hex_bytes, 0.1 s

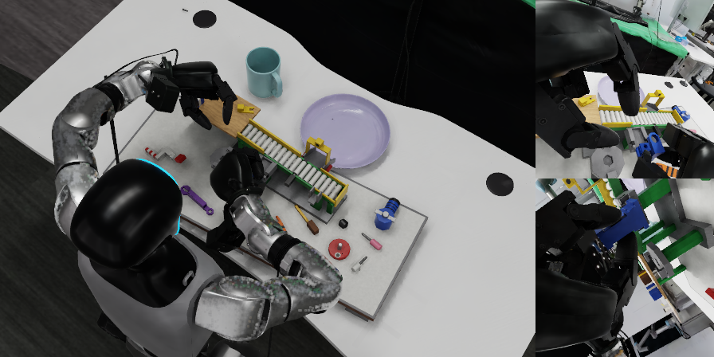R -31 1248 733, 45 70 56, -77 -1 63, 15, tips -9 74 129, -7 98 128, -48 45 62. L -92 1160 798, 35 79 -51, -94 31 -17, 25, tips 5 -73 130, 6 -102 130, -40 -46 63. Camera 1383, 0 86 50, 100 0 0

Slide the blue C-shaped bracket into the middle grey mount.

7E57FD813800800800FFF800800800800800800800800800800800800800800800C7F800800800800800800800800800
